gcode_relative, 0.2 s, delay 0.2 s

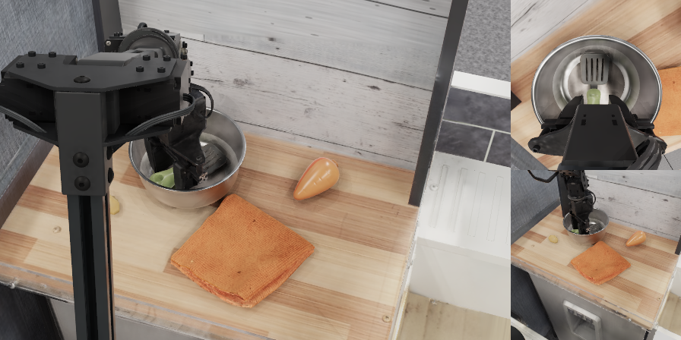R 342 100 25, -1 -1 -100, -50 -86 1, 31. Camera -170 -163 684, 62 21 -76, 32 -95 0

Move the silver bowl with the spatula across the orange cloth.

G91 G1 X-6.1 Y-18.2 Z5.6 A2.3 B-1.4 C0.5 S31.7
